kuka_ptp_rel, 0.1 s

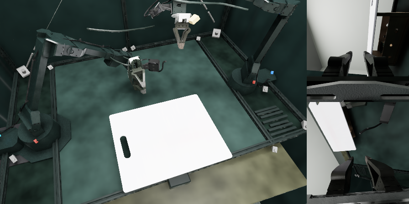R joints -30 1 -7 34 103 -2, 55 -123 276, -52 19 -83, 78 -28 -55, 32. L joints 28 35 5 -81 110 41, -6 39 161, -99 -10 11, -11 -1 -99, 28. Camera -461 150 705, 56 -19 -81, -31 -95 1

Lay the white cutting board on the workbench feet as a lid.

R: GRIP(32.9)
L: PTP_REL {A1 -0.01, A2 0.05, A3 -0.02, A4 -0.01, A5 -0.02, A6 0.02}
